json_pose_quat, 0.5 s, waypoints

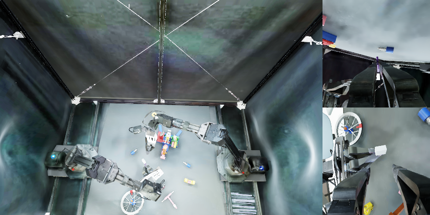R 51 60 128, -69 29 -67, 71 5 -70, 33. L -18 69 69, 73 30 -61, -53 81 -24, 1. Camera -202 5 1269, 43 -2 -90, 2 -100 3
{"right": {"position": [0.051, 0.060, 0.128], "rotation": [0.370, -0.667, -0.625, 0.167], "gripper": 0.033}, "left": {"position": [-0.018, 0.069, 0.069], "rotation": [0.440, -0.308, 0.843, 0.017], "gripper": 0.001}}

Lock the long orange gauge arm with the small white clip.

{"right": {"position": [0.044, 0.071, 0.108], "rotation": [0.396, -0.612, -0.643, 0.235], "gripper": 0.034}, "left": {"position": [-0.018, 0.069, 0.071], "rotation": [0.439, -0.309, 0.843, 0.017], "gripper": 0.000}}
